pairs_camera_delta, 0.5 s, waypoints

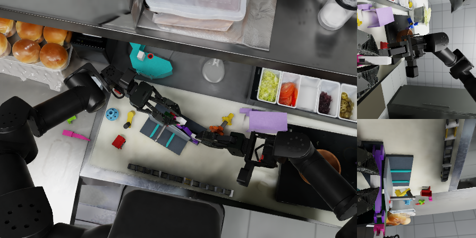R 72 66 1023, -87 -13 48, -39 -44 -81, 22. L 0 2 931, 84 54 4, -52 83 -20, 15. Camera 1110, 0 -24 -97

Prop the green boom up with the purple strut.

R: position x=-3 y=-2 z=+0 rotation rx=-1.7 ry=+2.6 rz=-0.8 grip=-13 | L: position x=+0 y=+0 z=+0 grip=-15
